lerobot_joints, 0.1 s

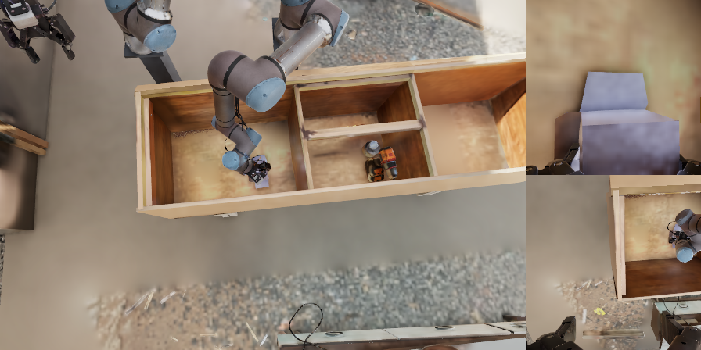R joints 45 -126 112 -94 -69 -42, 375 -363 816, 47 4 -88, -3 100 3, 88. L joints 49 -16 97 -154 -74 -48, 501 154 30, -4 40 -91, -8 91 40, 88. Camera 855 157 1488, -22 1 -97, 4 100 0
{"right_j1.pos": 45.0, "right_j2.pos": -126.2, "right_j3.pos": 111.5, "right_j4.pos": -93.7, "right_j5.pos": -69.2, "right_j6.pos": -42.1, "right_grip.pos": 100, "left_j1.pos": 49.5, "left_j2.pos": -15.7, "left_j3.pos": 97.5, "left_j4.pos": -153.6, "left_j5.pos": -73.8, "left_j6.pos": -47.8, "left_grip.pos": 100}

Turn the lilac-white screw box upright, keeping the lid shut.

{"right_j1.pos": 45.0, "right_j2.pos": -126.2, "right_j3.pos": 111.5, "right_j4.pos": -93.7, "right_j5.pos": -69.2, "right_j6.pos": -42.1, "right_grip.pos": 100, "left_j1.pos": 47.2, "left_j2.pos": -15.6, "left_j3.pos": 93.8, "left_j4.pos": -143.4, "left_j5.pos": -70.1, "left_j6.pos": -51.9, "left_grip.pos": 100}
